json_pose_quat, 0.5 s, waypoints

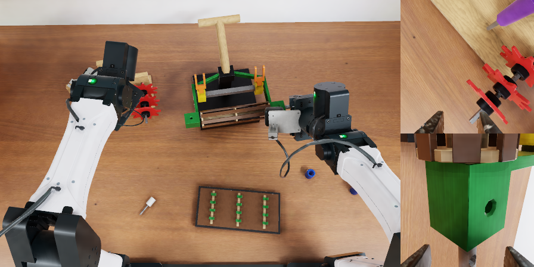R 396 -177 130, 69 17 -70, 70 10 71, 46. L 377 245 178, 36 22 -91, 82 -55 19, 21. Camera 25 41 881, 37 2 -93, 0 -100 -2
{"right": {"position": [0.396, -0.177, 0.130], "rotation": [0.228, 0.593, 0.707, 0.312], "gripper": 0.046}, "left": {"position": [0.377, 0.245, 0.178], "rotation": [0.010, -0.852, -0.476, -0.218], "gripper": 0.021}}

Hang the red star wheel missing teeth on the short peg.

{"right": {"rotation": [0.228, 0.594, 0.706, 0.312]}, "left": {"position": [0.404, 0.214, 0.166], "rotation": [-0.025, -0.709, -0.704, -0.040], "gripper": 0.020}}
